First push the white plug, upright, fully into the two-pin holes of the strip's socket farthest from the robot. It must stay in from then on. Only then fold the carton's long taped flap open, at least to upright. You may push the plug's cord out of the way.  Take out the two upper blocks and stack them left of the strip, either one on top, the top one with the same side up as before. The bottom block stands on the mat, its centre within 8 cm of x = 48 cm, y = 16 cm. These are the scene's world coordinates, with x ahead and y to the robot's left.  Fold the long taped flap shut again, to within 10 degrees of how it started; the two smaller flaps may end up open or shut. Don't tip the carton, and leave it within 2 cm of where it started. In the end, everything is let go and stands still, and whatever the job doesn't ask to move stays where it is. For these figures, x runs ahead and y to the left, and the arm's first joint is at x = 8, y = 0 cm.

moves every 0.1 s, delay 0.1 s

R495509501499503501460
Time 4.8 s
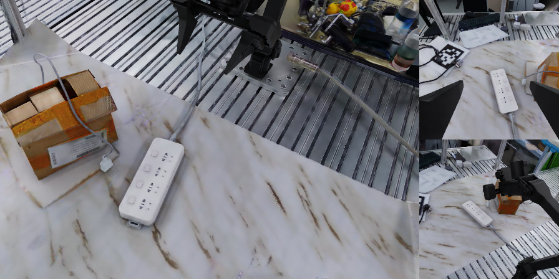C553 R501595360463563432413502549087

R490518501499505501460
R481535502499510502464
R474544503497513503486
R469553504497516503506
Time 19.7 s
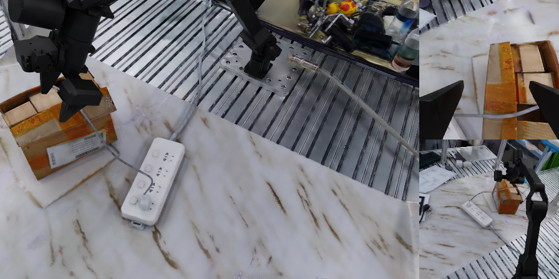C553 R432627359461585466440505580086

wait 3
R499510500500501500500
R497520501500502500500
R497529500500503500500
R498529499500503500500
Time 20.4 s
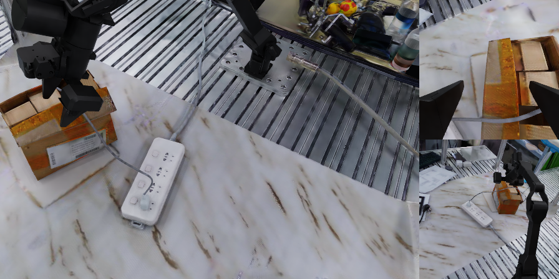C553 R432634359460585466442505581086

R503517493
R508504487
R510493485
R510488486
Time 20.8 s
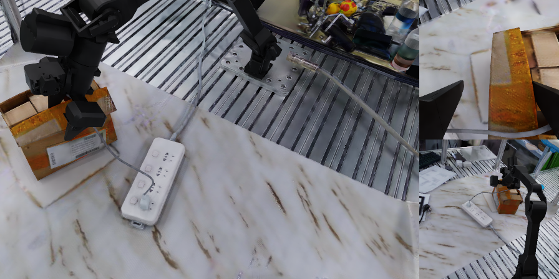C553 R434637355459585467443505582086

R510487485
R511490484
R512495482
R514500481
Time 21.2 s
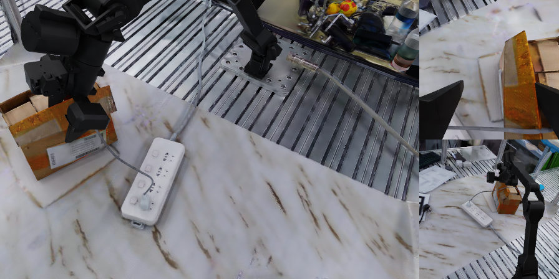C553 R437632350458585467444504582086

R512503482
R510505483
R509509484
R508513486
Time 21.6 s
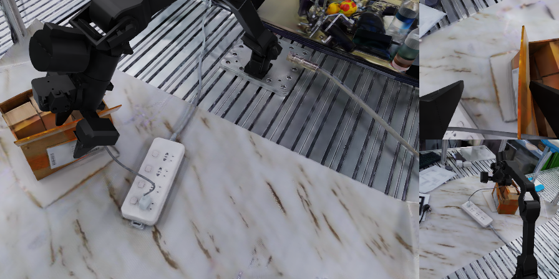C553 R442634343459585467443504582086

R504504494
R501495500
R495481509
R490474515
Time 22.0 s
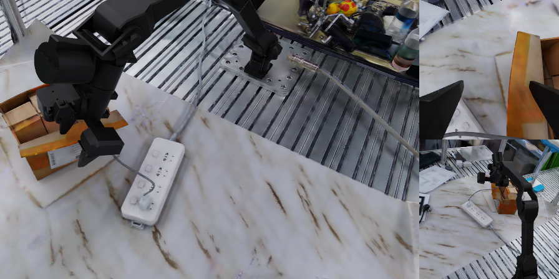C553 R443634341459585467443504582086

R483480525501501500500
R478491531502501500500
R475499535503501500500
R474500536502501501500
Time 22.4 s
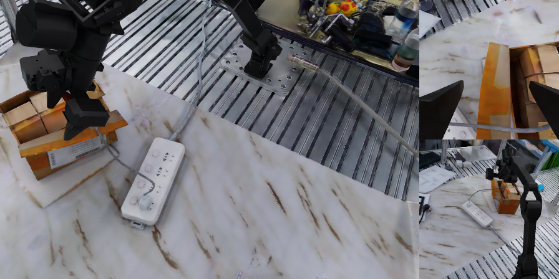C553 R434627353458586470445502583086

R475500535502501501500
R476500533
R481498525501501501500
R486500519
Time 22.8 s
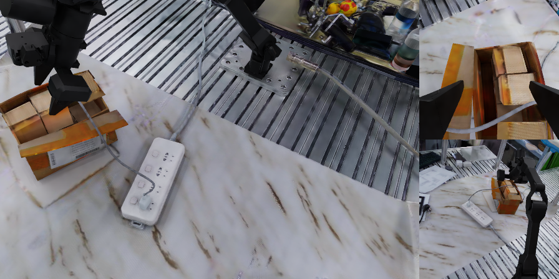C553 R426627365457586472446501584086

R494501508
R498501502
hold
hold
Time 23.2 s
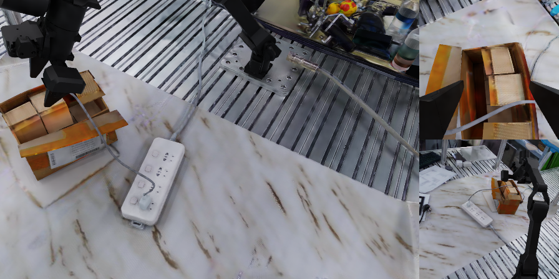C553 R424627368457586472446500584086

hold
hold
hold
R500506502501500499460
R500511504502500498460
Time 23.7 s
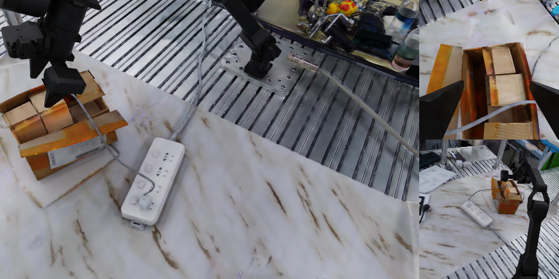C553 R424627368457586472446500584079

R499515507502500497460
R499516507502499497472
R499516508502499497493
R500516506502500497500
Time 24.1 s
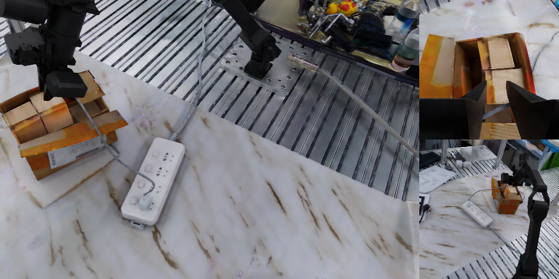C553 R424634371461589475445500584021

R501515507502500497500
R503514509503499496500
R511510513504499494500
R518507516505500493500
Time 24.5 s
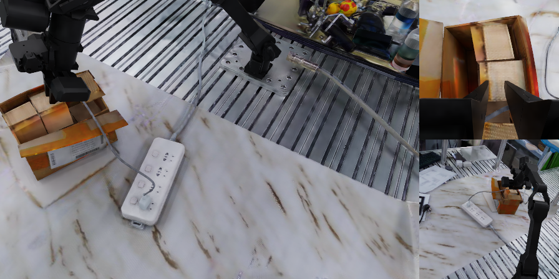C553 R426639374467592478444500583020

R522504517505500493500
R522502517505500494500
R522500518504500495500
R522499518503500495500
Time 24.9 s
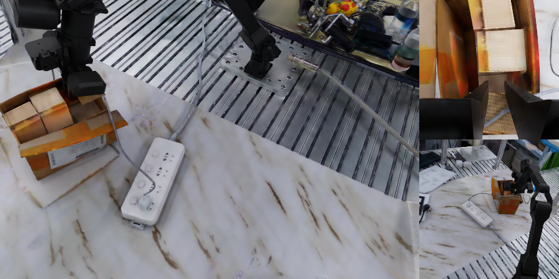C553 R434639381474595483444500583020

R515494513501500498500
R508488508
R498479499497499504500
R492472494495497508500
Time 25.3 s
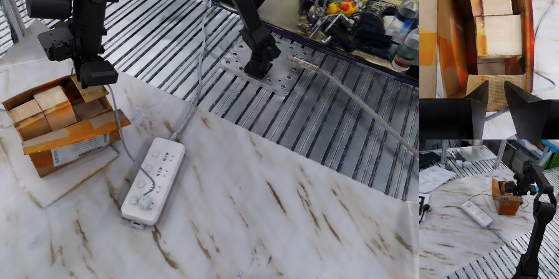C553 R438635384475595483444500583020

R483477488492492511500
R476485483490489514500
R479493485492490511500
R485497489494492508500
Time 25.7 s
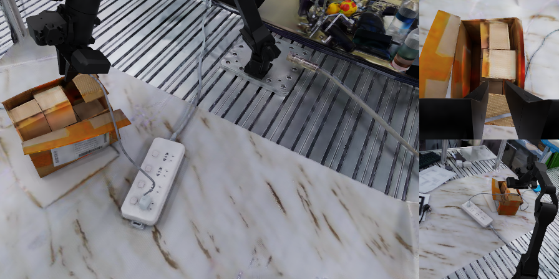C553 R431628379464588470435500576020

R493498495497496504500
R497500499
hold
hold
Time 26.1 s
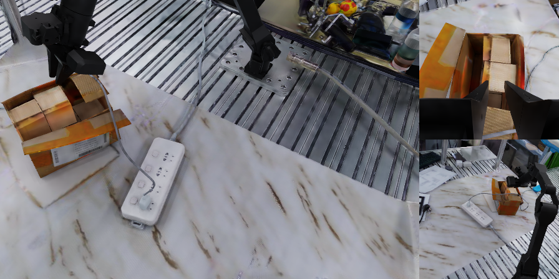C553 R429627377462585464431499573020

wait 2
R497507500
R494513500
R493520499
R492522499500501499500
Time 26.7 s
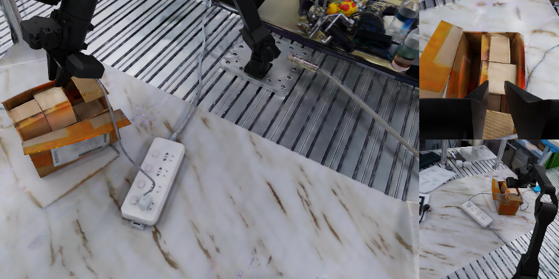C553 R427632377461585465432499573020

R493518499
R494515499
R497507500
R499503500
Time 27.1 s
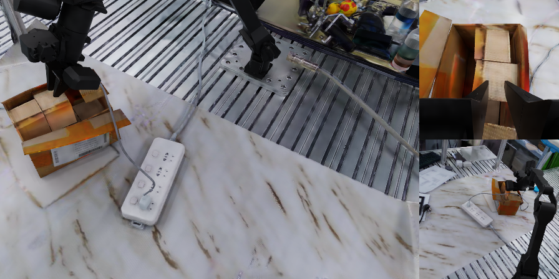C553 R425638377462586465432500574020

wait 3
R500502499
R500503500
R500503500
R500504500
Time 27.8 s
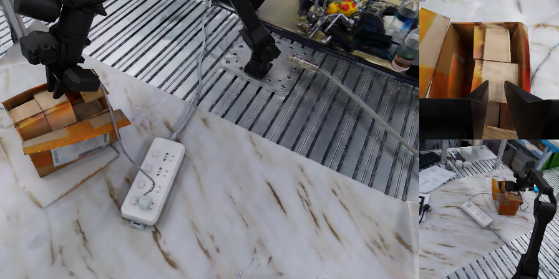C553 R425639377462586465432500574020

R500505500
R501504500
R500503500
R499504500
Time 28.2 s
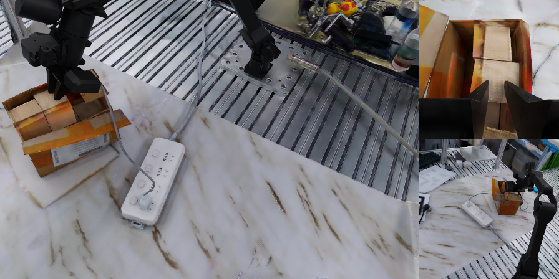C553 R425640377461585465432500574020

R500505500
R500500500
hold
hold
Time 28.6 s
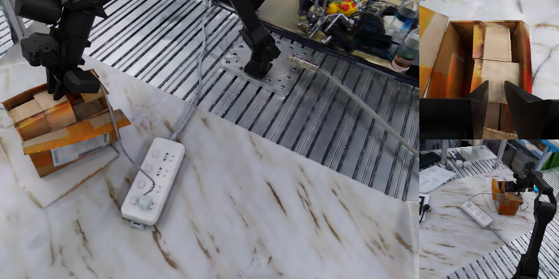C553 R424640377461585465432500574020

hold
R501504499
R503506498500501501500
R507506494
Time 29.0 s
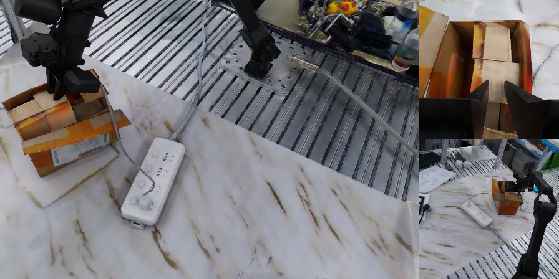C553 R424640377461585465433499574020

R510505491500502499500
R512504489500502498500
R512505489501502499500
R511504491501503499500
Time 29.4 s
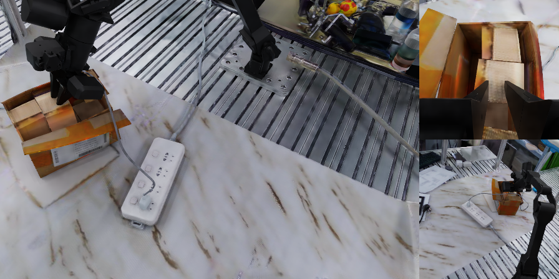C553 R427640373459584466435499576020

R512504490
R510501492
R508498494500501499500
R505493497
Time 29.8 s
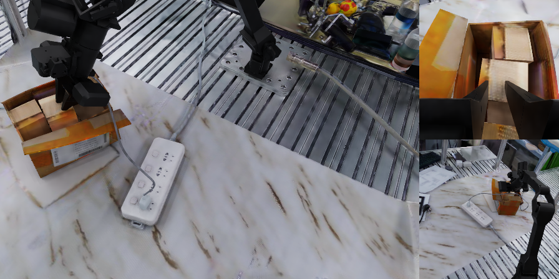C553 R431639370458585467436498577021

R503488499
R501490500
R500495500
hold
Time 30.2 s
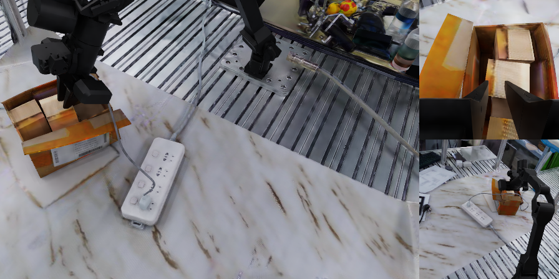C553 R432637369459585467437499578021

hold
R496499501501500499540
R491499502501500498540
R490500502501499498540
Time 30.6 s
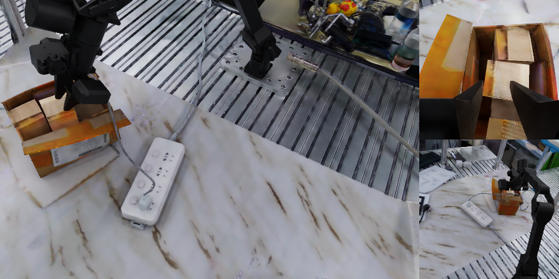C553 R430637370460586468437499578056

R490500502501499498522
R494499501501500499509
R498499500
hold
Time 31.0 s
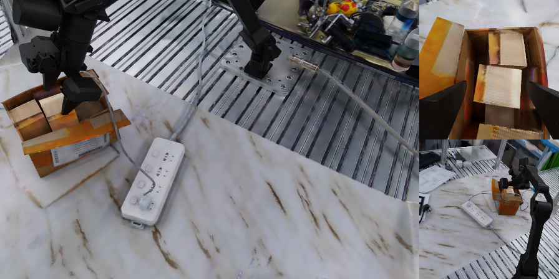C553 R428637370462587469436500577077

hold
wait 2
R498506501500502500500
R497512501500503500500
R497516501500503500500
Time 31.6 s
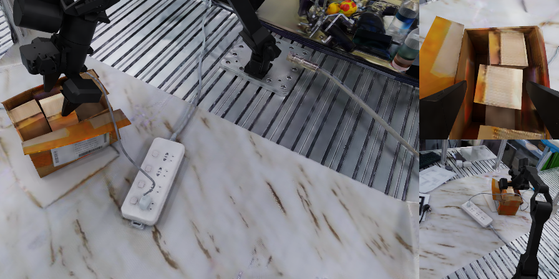C553 R427639370461587470438500579077

R498516500500502500500
R499515500
R499513500
R500506500
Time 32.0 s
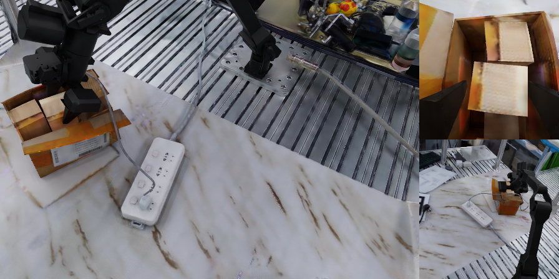C553 R427645370461587470439500580077

R500502500
hold
hold
R500500500500501500471
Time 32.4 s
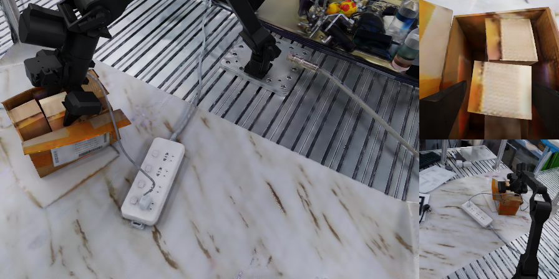C553 R427645370461587470439500580077

R500500500500500500471
R500500501500500500482
R500501501500500500484
R500500500500500500484
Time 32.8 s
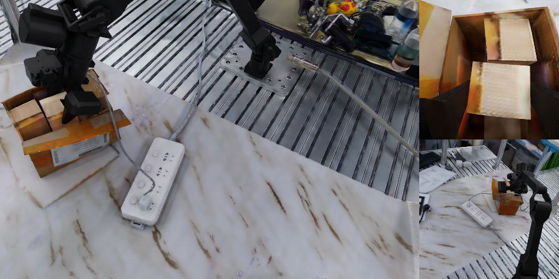C553 R427645370460587471440500580064

R500500500500500500484
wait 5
R502490501
R504482502
R505467501
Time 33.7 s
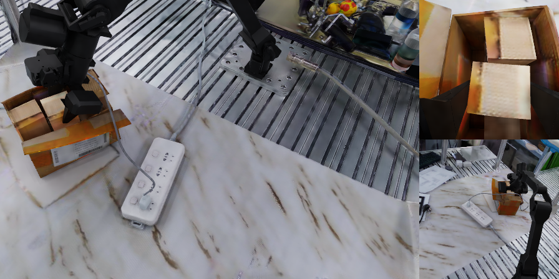C553 R428643371462588471440500580064

R506455500
R511452500
R515454500
R525464495500498500490
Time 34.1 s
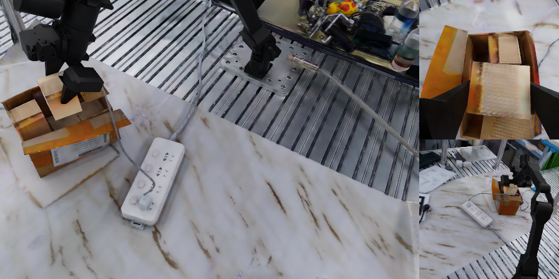C553 R431628371461587471440500580064

R532472490499496501490
R545485483500493500490
R554492478500491500490
R559496475500490500490
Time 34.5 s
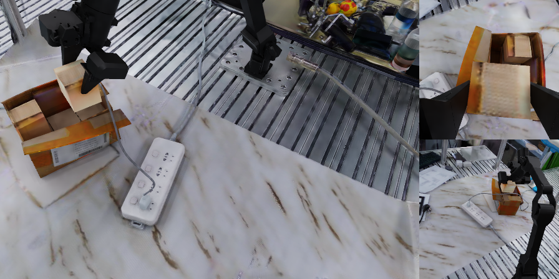C553 R446619366463588469434500575064

R559498475499490500490
R559497476499490500490
R559498476500490500490
R559497475500490500490
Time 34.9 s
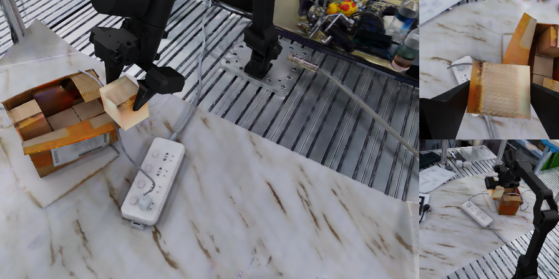C553 R473618355469588463423500564064

R558498475499490500490
R557505476499491500490
R557511477499491500490
R550521480500492500490
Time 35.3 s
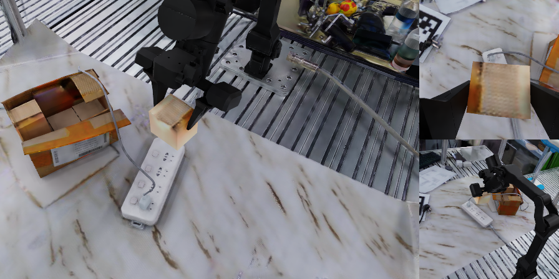C553 R496620346475588459415500553064

R544525482499492500490
R535532486499493501490
R532537488499494501490
R529541489499495500490
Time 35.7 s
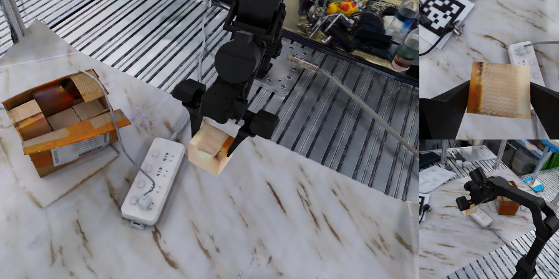C553 R512633340478587456410500544064

R526542490499495500490
R523541491499495500490
R521540492499496500490
R515534493
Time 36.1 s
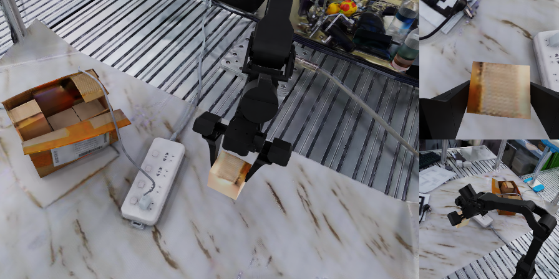C553 R522650337481587455408500538064

R510529495500498500490
R504522498
R501518499
R500509499
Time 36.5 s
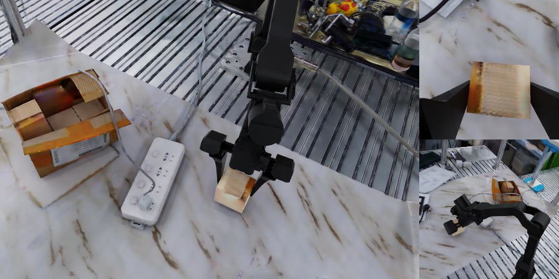C553 R524659336482587455407500537064

R500502499
R500498498
R500498498
R500498498
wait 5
R500502500
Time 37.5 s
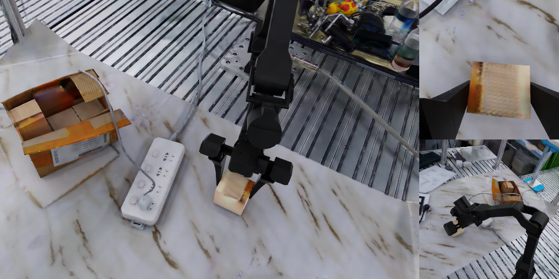C553 R524661336482587454407500537064

R501503500
R500504500
R500505501
R500505501
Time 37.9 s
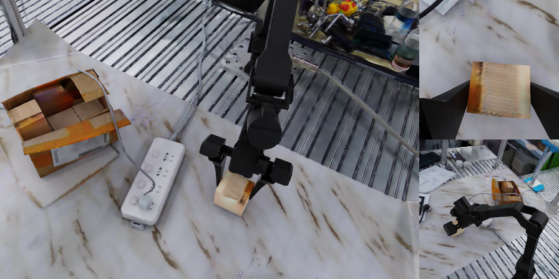C553 R524661335482587454407500537064

R500500500
hold
hold
hold
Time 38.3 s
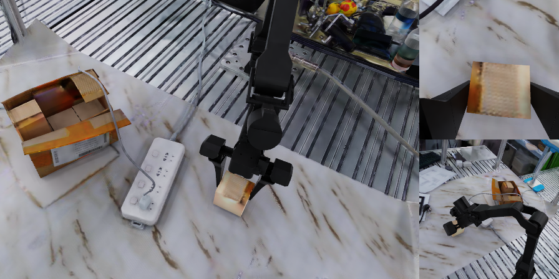C553 R524661335482587454407500537064

R499501501499500500514
R500501500499500500513
R500502501500500500512
hold
